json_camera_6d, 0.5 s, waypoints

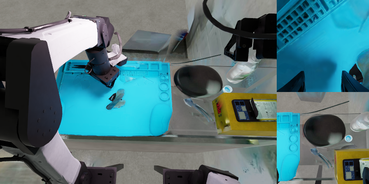R 236 -85 310, 0 -6 100, 100 4 0, 98. L -122 -38 578, -2 47 88, 80 54 -27, 45. Camera 550, 0 -41 -91
{"right": {"position": [0.236, -0.085, 0.310], "rotation": [0.044, -0.997, -0.055, 0.999, 0.044, 0.003], "gripper": 0.098}, "left": {"position": [-0.122, -0.038, 0.578], "rotation": [0.603, -0.701, 0.380, 0.797, 0.540, -0.269], "gripper": 0.045}}

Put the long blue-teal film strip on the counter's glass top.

{"right": {"position": [0.236, -0.085, 0.310], "rotation": [0.044, -0.997, -0.055, 0.999, 0.044, 0.003], "gripper": 0.098}, "left": {"position": [-0.069, -0.015, 0.556], "rotation": [0.158, -0.898, 0.409, 0.987, 0.148, -0.058], "gripper": 0.045}}
